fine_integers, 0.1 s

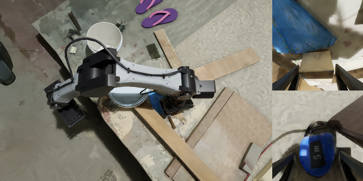R 470 -592 30, 13 -60 -79, -97 -23 1, 81. L 339 -9 37, -9 -23 -97, 95 -33 -1, 65. Camera 141 2 744, 18 21 -96, 78 -62 1
47029,-59181,2991,20751,-16306,6983,8142,33925,-922,3745,24292,17341,-3164,6498

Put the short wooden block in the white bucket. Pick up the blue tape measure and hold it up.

47047,-59124,3048,20742,-16310,7085,8184,33934,-929,3746,24291,17326,-3147,6618
